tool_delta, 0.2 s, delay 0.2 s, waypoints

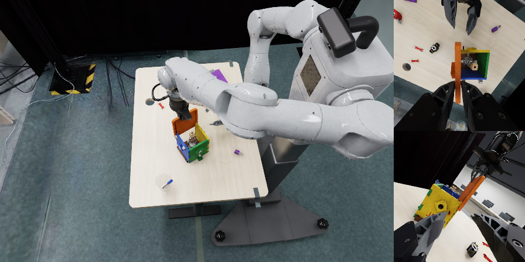R 54 953 628, -87 1 -50, -41 -57 71, 59. L -71 850 556, 0 100 0, 55 0 -84, 10. Camera 1071, 0 86 50, 100 0 0

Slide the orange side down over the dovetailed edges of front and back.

R500500500500500500501 L501499507501501501490
